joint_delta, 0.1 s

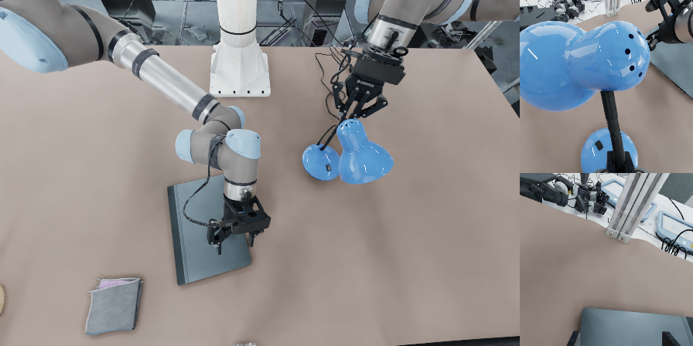R joints 35 -26 45 -59 74 47, 741 -28 76, 64 -11 -76, 19 -93 30, 87. L joints -42 -104 -126 -100 -103 -40, 467 264 264, 38 -19 -91, -44 -90 0, 13. Camera 803 6 704, -42 7 -91, 6 100 5

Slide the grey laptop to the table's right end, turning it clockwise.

R497502499503497499501 L500500500500500500487
